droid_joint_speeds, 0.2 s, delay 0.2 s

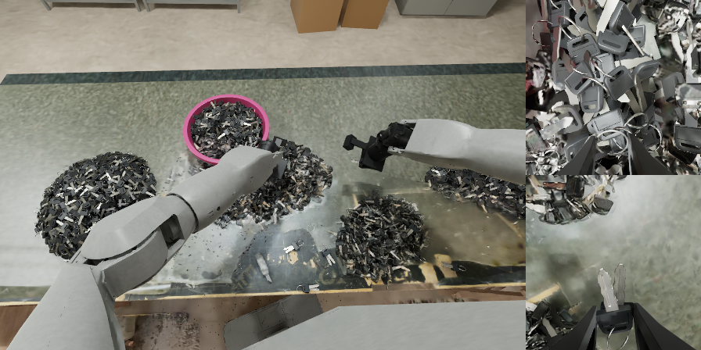R joints -30 -70 68 92 -36 -41 18, 476 -450 123, 22 3 -98, 72 -68 14, 28. L joints 53 6 -95 -55 82 46 -19, 582 -156 66, 19 -19 -96, -69 -73 1, 25. Torso joints -54. Base. Head -20 63. Camera 179 33 897, 43 -16 -89, -35 -94 0

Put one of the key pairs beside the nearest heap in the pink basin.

[0.00, 0.25, -0.06, -0.10, -0.17, -0.19, -0.19, 0.86, 0.00, 0.00, 0.00, 0.00, 0.00, 0.00, -0.03, 0.57, 0.000, 0.000, 0.000, 0.00, 0.00, 0.00]
